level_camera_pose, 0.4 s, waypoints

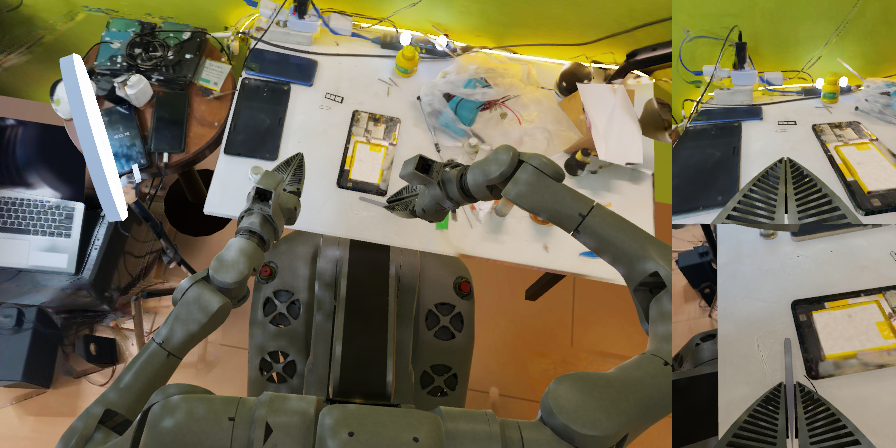R 129 1196 508, -50 85 19, 35 0 94, 8. L -65 1147 588, 31 37 87, 94 0 -34, 0. Camera 1215, 1 93 36, 100 -1 0
R532799377450585519535500594008 L484787397531537587594500466000

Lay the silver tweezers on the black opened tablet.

R532792379450585519535500594000
